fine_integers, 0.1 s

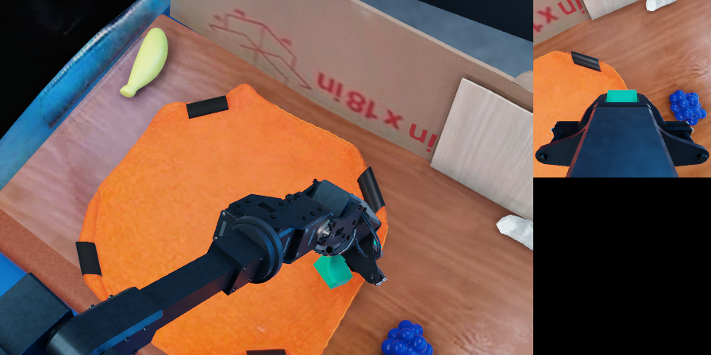R 335 -38 76, 42 -12 -90, -34 -94 -4, 31. Camera 20 -167 843, 37 28 -89, 60 -80 0
33496,-3785,7643,29724,-5325,6964,3054

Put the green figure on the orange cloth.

32284,-357,7781,29093,-4682,9141,0
